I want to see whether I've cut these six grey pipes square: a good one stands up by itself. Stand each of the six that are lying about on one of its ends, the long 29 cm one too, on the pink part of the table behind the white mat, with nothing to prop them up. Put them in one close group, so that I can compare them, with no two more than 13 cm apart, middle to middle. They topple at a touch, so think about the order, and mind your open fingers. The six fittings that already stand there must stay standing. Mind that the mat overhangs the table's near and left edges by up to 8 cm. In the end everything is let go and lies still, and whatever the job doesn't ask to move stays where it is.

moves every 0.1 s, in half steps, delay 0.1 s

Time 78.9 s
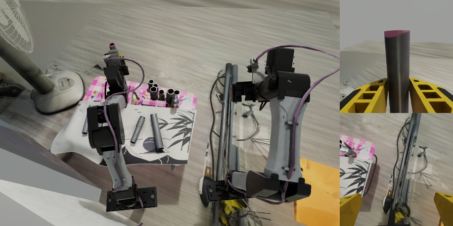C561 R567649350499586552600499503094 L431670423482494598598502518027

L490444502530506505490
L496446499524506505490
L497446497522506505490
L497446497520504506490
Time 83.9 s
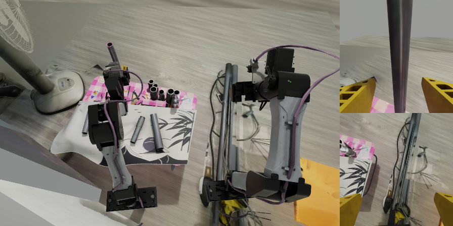C561 R567649350499586552600499503094 L432688415483513598599502517063

L552498391425498487500
L556520382419496487500
L564552370410496484500
L567566361406494483500
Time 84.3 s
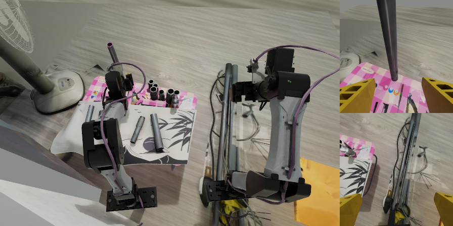C561 R567649350499586552600499503094 L441687399485547587599502516063

L573556359409494483500
L579538356414492484500
L585534354418492483500
L588534353418492483500
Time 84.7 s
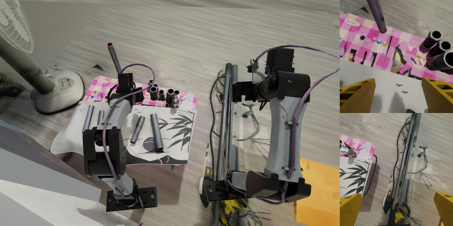C561 R567649350499586552600499503094 L452697382490579561599501515063

L588538353416492483500
L590544359413492482500
L583550375414494484500
L578548387418494483500
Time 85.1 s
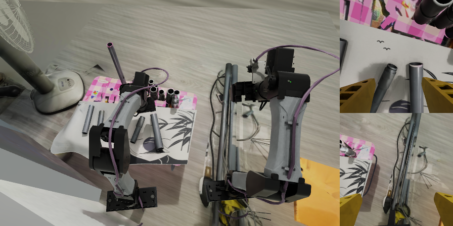C561 R567649350499586552600499503094 L469705362497598520599500515063

L560528416433494485500
L547512439446494488500
L532498463463496492500
L524492478476496493500
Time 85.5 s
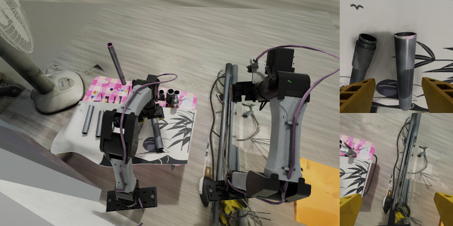C561 R567649350499586552600499503094 L476711354501600493599500516063

L516488482485498495500
L510484483489498496500
L509484486493498498500
L509484486493498498500
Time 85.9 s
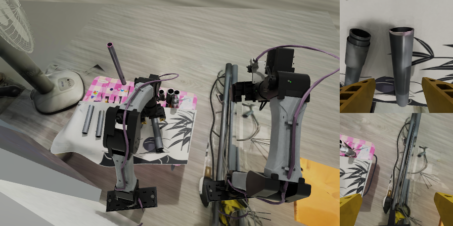C561 R567649350499586552600499503094 L477712353502599489599500517063

L507486488493498498500
L507486488493498498500
L508488490
L504492491
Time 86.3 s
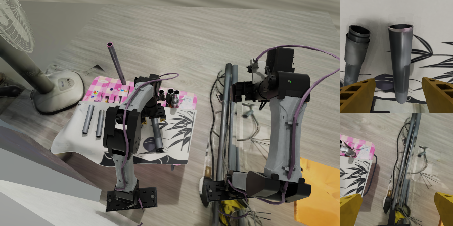C561 R567649350499586552600499503094 L478710353503599487598500518063

L502496493
hold
hold
hold
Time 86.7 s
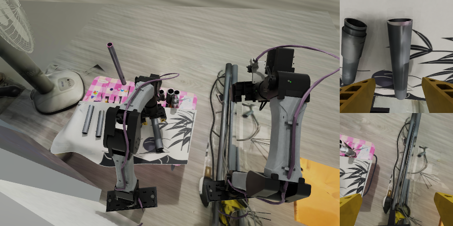C561 R567649350499586552600499503094 L478710351503599485598500518063

hold
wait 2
L508520515510500498500
L515540529518498496500
L513568520512498497500
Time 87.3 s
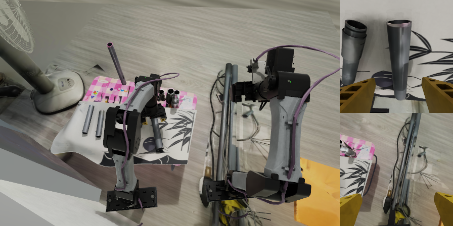C561 R567649350499586552600499503094 L479711353504599488598499518063

L507586504504498499500
L501582494498498500492
L497572486494500501492
L498542492498500500484
